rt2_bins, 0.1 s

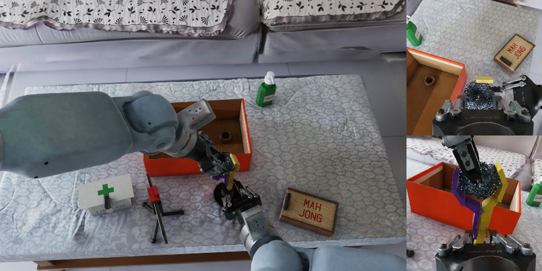R 506 -88 96, 84 21 -50, 32 -94 14, 25. L 514 -66 192, 16 -47 -87, -95 -32 0, 44. Camera 116 -3 967, 52 -2 -85, -5 -100 0

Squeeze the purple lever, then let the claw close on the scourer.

0 128 128 128 128 128 128 255 126 127 128 128 128 128 255
